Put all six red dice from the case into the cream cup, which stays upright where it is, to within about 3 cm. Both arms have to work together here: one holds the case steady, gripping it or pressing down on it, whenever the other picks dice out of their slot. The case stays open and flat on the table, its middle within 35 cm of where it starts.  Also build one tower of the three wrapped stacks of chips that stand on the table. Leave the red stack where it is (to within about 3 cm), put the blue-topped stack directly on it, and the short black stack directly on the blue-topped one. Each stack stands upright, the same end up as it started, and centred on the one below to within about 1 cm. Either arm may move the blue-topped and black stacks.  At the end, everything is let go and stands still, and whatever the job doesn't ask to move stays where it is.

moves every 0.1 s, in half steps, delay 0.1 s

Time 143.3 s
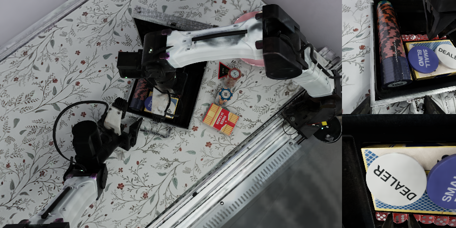C577 R496687313512599498404512526016 L468685293542554573589488457062

R476504503503498511500 L498510493494498498490
R475500504503498511500 L498510493494496498490
R473496503503498511500 L498510493494498498490
R473492503503498511500 L498510493494498498490
R470492503503498511500 L498510493494496498490
R470494503505498512500 L498510493494496498490
R470494503504498514500 L498510493494498498490
R470494503504498514500 L498510493494498498490
R470494503504498514500 L498510493494498498490
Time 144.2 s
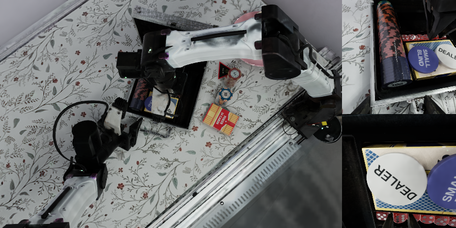C577 R496687313513599498404513526015 L468685293542554573589488457062

R473494503505498512500 L498510493494496498490
R473494503503498511500 L498510493494496498490
R473494503503498511500 L498510493494498498490
R475494504503500511500 L498510493494498498490
R475494504503500511500 L498510493494496498490
R475494504503500511500 L498510493494496498490
R475494504503500511500 L498510493494498498490
R476494503501500511500 L498510493494496498490
R476494503501500511500 L498510493494496498490
R476494503501500511500 L498510493494496498490
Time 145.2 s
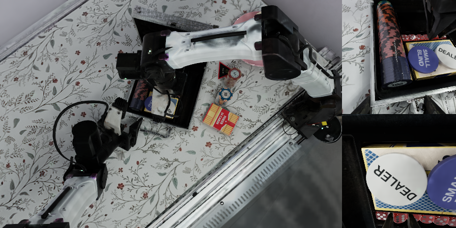C577 R496687313513599499404513526015 L468685293542554573589488457062

R477494501501500511500 L498510493494498498490
R476494503501500511500 L498510493494496498490
R477494501501500511500 L498510493494496498490
R477494501501500511500 L498510493494498498490
R477494501501500511500 L498510493494498498490
R477494501501500511500 L498510493494496498490
R477494501501500511500 L498510493494496498490
R473494503501500511500 L498510493494498498490
R469492502501500511500 L498510493494496498490
R468488503501500511500 L498510493494496498490
R466486505501500511500 L498510493494496498490
R465484506501500514500 L498510493494498498490
R462482506499500516500 L498510493494496498490
R459482509501500517500 L498510493494496498490
